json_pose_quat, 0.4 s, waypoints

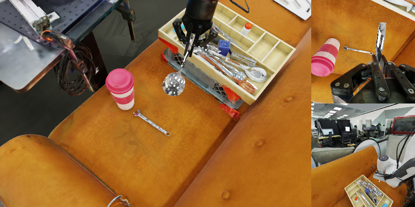R 471 84 260, 5 -30 -95, 98 19 -1, 12. Camera 611 -325 730, -25 38 -89, 85 53 -1
{"arm": {"position": [0.471, 0.084, 0.260], "rotation": [0.116, 0.627, 0.763, -0.104], "gripper": 0.012}}

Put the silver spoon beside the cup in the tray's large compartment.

{"arm": {"position": [0.479, 0.100, 0.271], "rotation": [0.103, 0.610, 0.778, -0.109], "gripper": 0.000}}
